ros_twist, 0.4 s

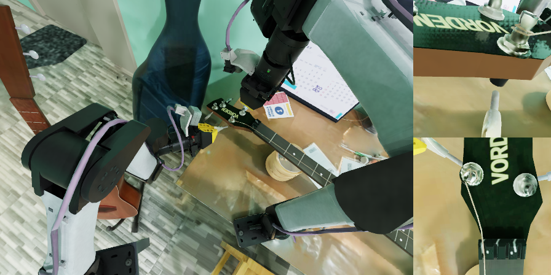R 292 -208 198, 2 2 -100, 65 -76 -1, 22. L 288 -128 55, 15 -99 -6, -85 -16 50, 7. Camera 60 -3 564, 38 -18 -91, -21 -97 10

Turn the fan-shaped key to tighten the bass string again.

right_twist: {linear: {x: 0.000, y: 0.000, z: 0.000}, angular: {x: 0.00, y: 0.00, z: 0.00}}
right_gripper: {position: 0.023}
left_twist: {linear: {x: 0.001, y: 0.001, z: -0.001}, angular: {x: 0.29, y: -1.89, z: -0.09}}
left_gripper: {position: 0.003}
